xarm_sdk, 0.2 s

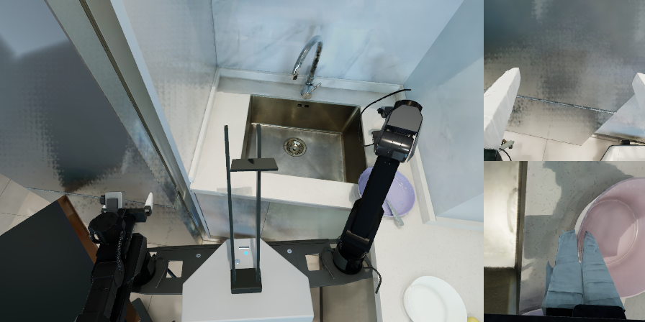R 369 -559 51, 37 -27 -89, -9 -96 25, 4. L 145 335 140, 93 3 -36, 1 -100 -5, 101. Camera -176 23 904, 49 -3 -87, -5 -100 1
right.set_servo_cartesian([368.6, -558.9, 51.4, 164.4, -22.1, 0.6])
right.set_gripper_position(35)
left.set_servo_cartesian([145.0, 335.0, 140.3, -172.2, -68.4, -6.8])
left.set_gripper_position(850)

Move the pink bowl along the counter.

right.set_servo_cartesian([402.6, -555.2, 62.0, 163.5, -23.1, 1.4])
right.set_gripper_position(0)
